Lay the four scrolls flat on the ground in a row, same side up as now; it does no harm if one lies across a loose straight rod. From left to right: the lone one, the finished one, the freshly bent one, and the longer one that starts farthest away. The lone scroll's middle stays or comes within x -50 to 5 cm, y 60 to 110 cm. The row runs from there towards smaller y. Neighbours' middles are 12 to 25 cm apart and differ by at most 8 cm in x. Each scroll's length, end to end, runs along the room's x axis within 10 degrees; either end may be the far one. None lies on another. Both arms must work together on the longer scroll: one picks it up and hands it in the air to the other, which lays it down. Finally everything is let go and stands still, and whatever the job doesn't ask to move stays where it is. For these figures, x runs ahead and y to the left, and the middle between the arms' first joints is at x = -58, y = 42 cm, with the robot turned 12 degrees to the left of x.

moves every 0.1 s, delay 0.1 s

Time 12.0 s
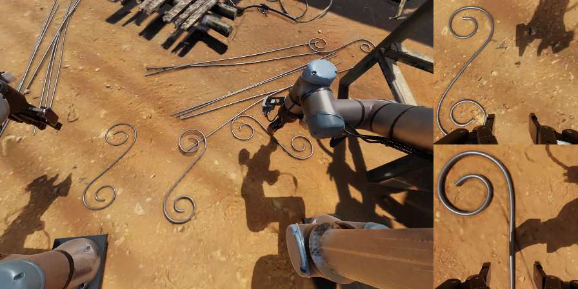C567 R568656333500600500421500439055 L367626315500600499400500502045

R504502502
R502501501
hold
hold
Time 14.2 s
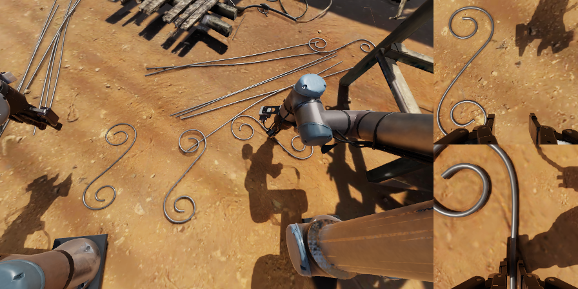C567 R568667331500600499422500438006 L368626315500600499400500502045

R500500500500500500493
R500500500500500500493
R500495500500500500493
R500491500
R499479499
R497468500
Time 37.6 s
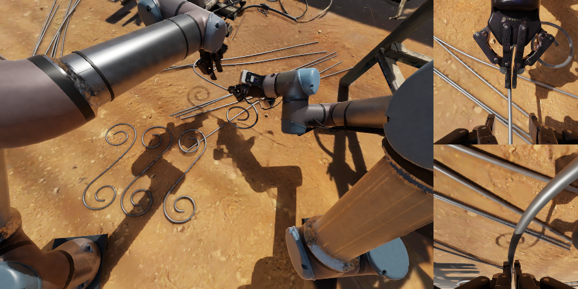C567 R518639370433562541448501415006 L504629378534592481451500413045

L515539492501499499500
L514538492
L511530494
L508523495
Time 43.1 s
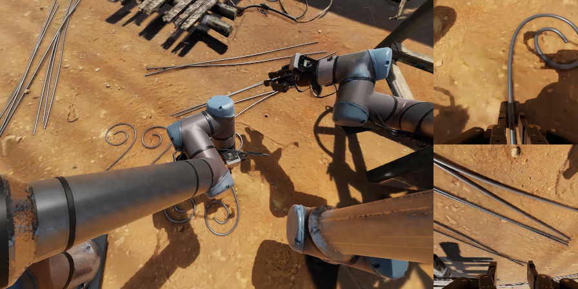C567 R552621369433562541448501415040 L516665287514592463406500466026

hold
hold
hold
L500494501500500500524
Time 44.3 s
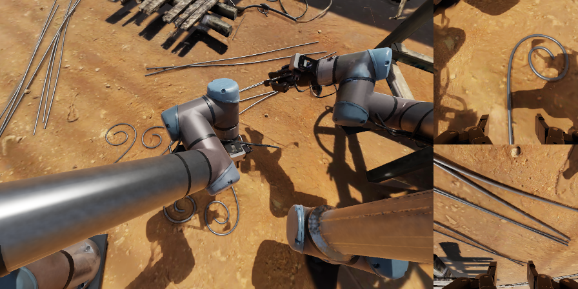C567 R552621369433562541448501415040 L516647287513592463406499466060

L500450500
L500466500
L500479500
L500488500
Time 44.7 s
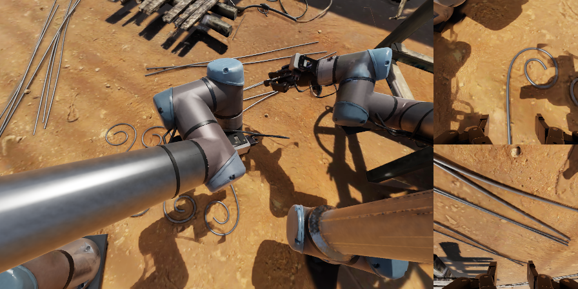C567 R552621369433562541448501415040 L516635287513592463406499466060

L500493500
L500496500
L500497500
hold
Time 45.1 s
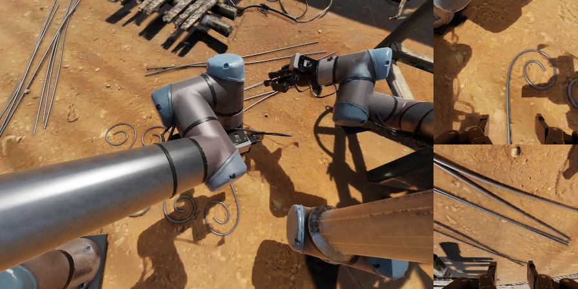C567 R552621369433562541448501415040 L516633287513592463406500466060

hold
hold
hold
hold
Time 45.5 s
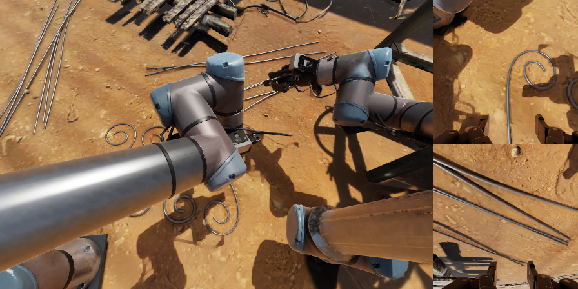C567 R552621369433562541448501415040 L516632287513592463406500466060

hold
hold
hold
hold
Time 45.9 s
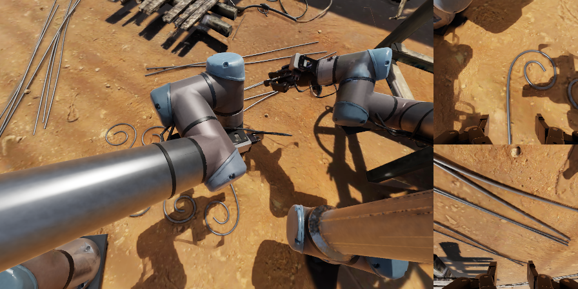C567 R552621369433562541448501415040 L516632287513592463406500466060

hold
hold
hold
hold
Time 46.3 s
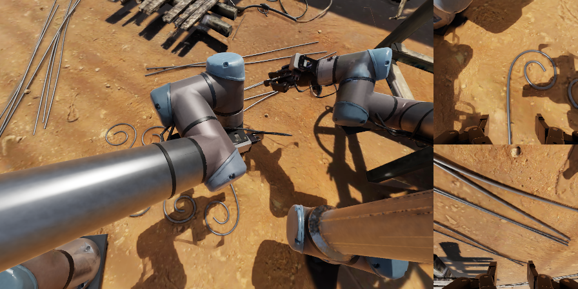C567 R552621369433562541448501415040 L516632287513592463406500466060

hold
hold
hold
hold
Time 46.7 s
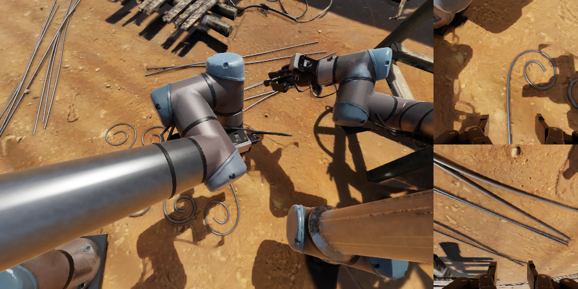C567 R552621369433562541448501415040 L516632287513592463406500466060

done
